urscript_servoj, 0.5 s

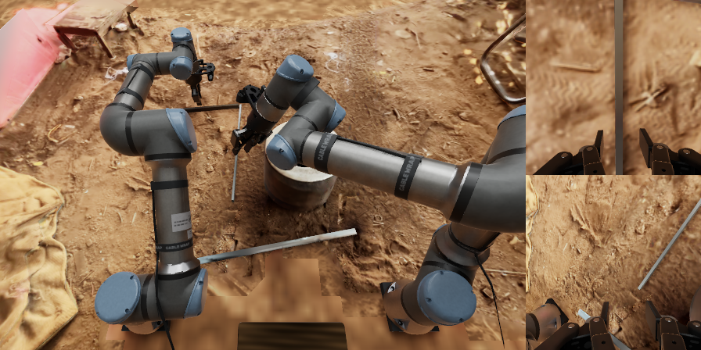R joints -36 -104 -95 -50 111 25, 411 112 274, -10 49 -87, 52 -72 -46, 44. L joints -85 -147 -43 -79 90 88, 853 343 69, 0 0 -100, -99 -12 0, 44. Camera -91 35 941, 52 1 -85, 0 -100 -1
servoj([-0.6227, -1.8091, -1.6537, -0.8809, 1.9450, 0.4422]) # right
rq_move(127) # right
servoj([-1.4828, -2.5715, -0.7528, -1.3830, 1.5728, 1.5348]) # left
rq_move(126) # left

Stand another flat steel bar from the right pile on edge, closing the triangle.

servoj([-0.3647, -1.7516, -2.0117, -0.7865, 1.7407, -0.0003]) # right
rq_move(128) # right
